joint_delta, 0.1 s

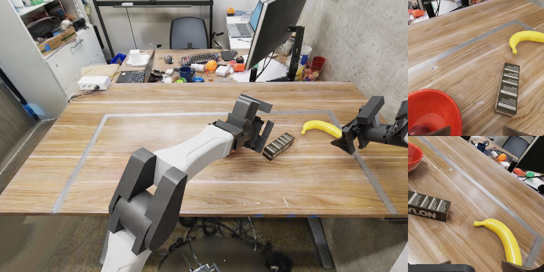R joints -30 127 101 -27 -52 -64, 518 -428 101, 72 49 -49, 66 -70 27, 73. L joints -35 132 110 -12 1 0, 505 -114 101, 66 -49 -57, -59 -81 1, 74. Camera 25 36 634, 69 1 -73, 0 -100 -2

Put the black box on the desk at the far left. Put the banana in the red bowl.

R475593593570457627501 L471488460608514515500
